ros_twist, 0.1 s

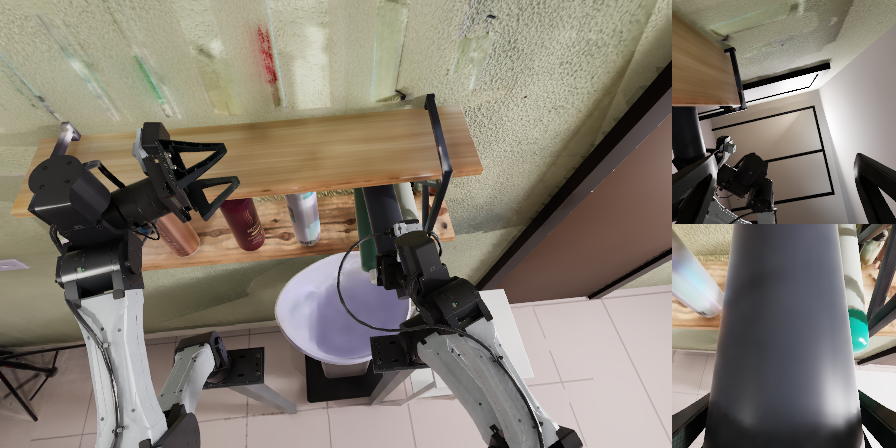R 168 -187 163, 69 13 -71, 10 -99 -9, 70. L 190 98 475, 41 -91 1, -21 -8 97, 97. Camera -159 -43 884, 51 -3 -86, -9 -100 -2

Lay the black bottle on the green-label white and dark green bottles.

right_twist: {linear: {x: 0.159, y: -0.018, z: -0.068}, angular: {x: -0.08, y: -0.14, z: -0.10}}
right_gripper: {position: 0.030}
left_twist: {linear: {x: 0.000, y: 0.000, z: 0.000}, angular: {x: 0.00, y: 0.00, z: 0.00}}
left_gripper: {position: 0.098}
